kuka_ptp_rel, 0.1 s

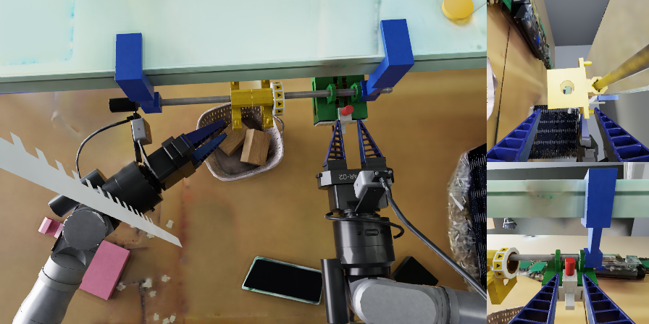R joints -39 -64 65 -139 44 79 6, 465 -180 333, 100 6 7, 6 -100 0, 34. L joints -16 36 -15 -106 106 27 68, 471 44 285, 64 -77 0, -1 -1 100, 74. Camera 253 2 924, 24 0 -97, 0 -100 0

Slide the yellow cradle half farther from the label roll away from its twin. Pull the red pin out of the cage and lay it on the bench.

R: PTP_REL {A1 -0.73, A2 0.30, A3 -0.39, A4 1.08, A5 -0.93, A6 -0.72, A7 0.12}
R: GRIP(34.3)
L: PTP_REL {A1 -1.45, A2 -0.63, A3 -0.88, A4 1.21, A5 -0.92, A6 -0.56, A7 -0.66}
L: GRIP(74.3)
